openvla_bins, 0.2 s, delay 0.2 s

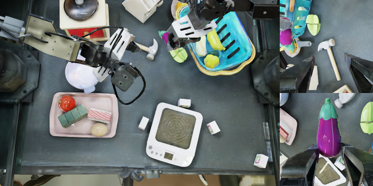R 101 -136 738, -45 31 83, 79 -30 54, 27. L -19 -104 727, 60 0 80, -55 72 42, 48. Camera 848, 1 -25 -97

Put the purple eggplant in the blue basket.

144 121 128 127 138 120 85 129 140 130 120 120 125 210
